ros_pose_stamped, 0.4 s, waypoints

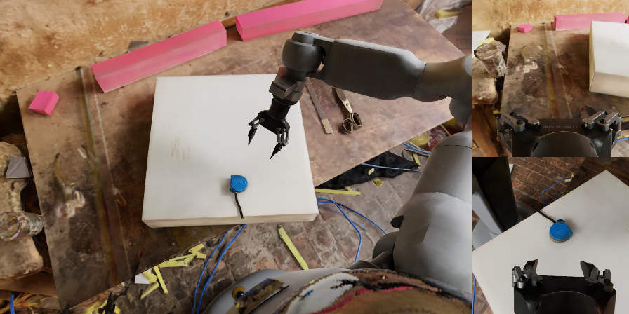R 401 -240 188, -18 47 -87, 93 37 0, 75. L 297 328 150, 78 -25 -58, -28 -96 3, 102. Camera 96 33 946, 38 -24 -89, -53 -85 0
right_pose: {position: {x: 0.4005, y: -0.2400, z: 0.1880}, orientation: {x: -0.543, y: -0.799, z: -0.148, w: 0.213}}
right_gripper: {position: 0.0753}
left_pose: {position: {x: 0.2970, y: 0.3276, z: 0.1499}, orientation: {x: 0.880, y: -0.121, z: 0.452, w: 0.078}}
left_gripper: {position: 0.1018}

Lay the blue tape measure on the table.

right_pose: {position: {x: 0.3976, y: -0.2045, z: 0.1757}, orientation: {x: -0.477, y: -0.840, z: -0.126, w: 0.226}}
right_gripper: {position: 0.0824}
